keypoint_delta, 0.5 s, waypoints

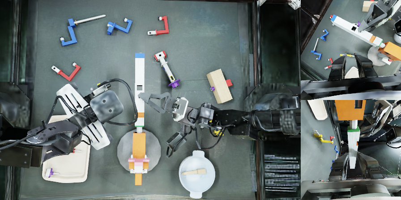R 5 521 44, -96 0 27, 0 -100 0, 24. L -89 508 27, 39 83 39, 54 14 -83, 25. Camera 699, 5 100 7, 100 -5 0

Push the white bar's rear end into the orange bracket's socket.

R500507492501481500500528500 L493511487513493502535472516
